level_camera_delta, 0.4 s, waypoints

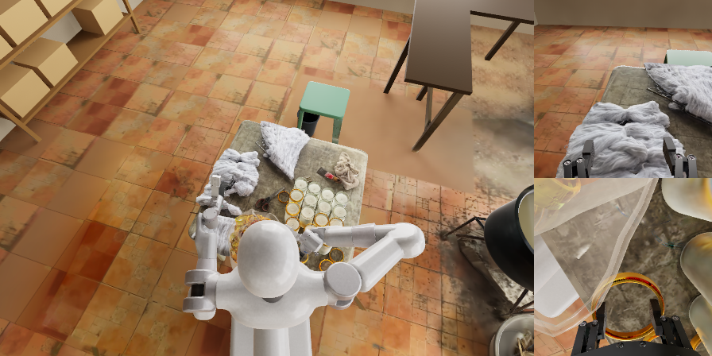R 154 1358 322, -7 100 1, 65 4 76, 45. L -223 1212 676, 14 24 96, 99 -2 -14, 71. Camera 1454, -1 87 49, 100 1 0

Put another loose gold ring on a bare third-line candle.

R488409542500504505510
